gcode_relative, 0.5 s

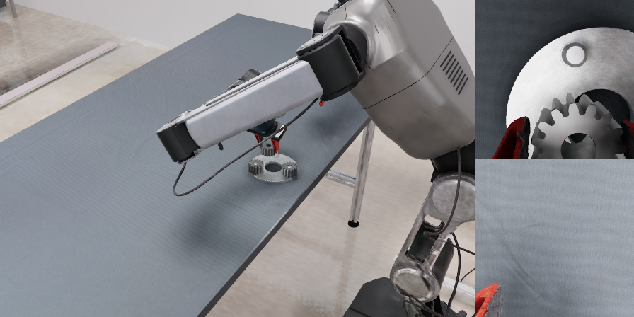R 214 -200 113, 1 35 -94, 100 -2 0, 62. L 234 28 66, -1 -32 -95, -100 1 0, 42. Camera -337 1118 874, 43 -70 -57, -85 -53 0

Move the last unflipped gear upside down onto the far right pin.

T1 G91 G1 X1.6 Y-0.7 Z0.3 A-0.3 B-0.2 C0.0 S62.8
T2 G91 G1 X1.8 Y-0.4 Z0.0 A0.0 B0.0 C0.0 S28.1
